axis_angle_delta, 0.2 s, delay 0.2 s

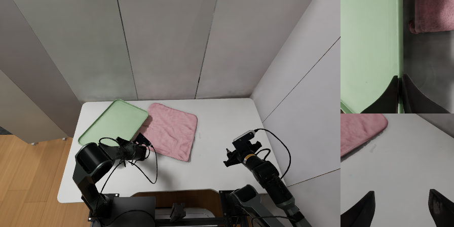R 189 -290 251, 70 4 -72, 39 -86 33, 60. L 280 234 74, 45 47 -76, -40 -65 -65, 6. Camera -105 23 981, 55 -4 -84, -3 -100 2

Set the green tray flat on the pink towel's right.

right position: 4.4 4.8 -0.1; rotation: -0.61 -0.09 0.79 18.1; gripper: 3.7
left position: -2.3 -3.5 3.9; rotation: 0.12 -0.17 -0.98 17.8; gripper: 0.0
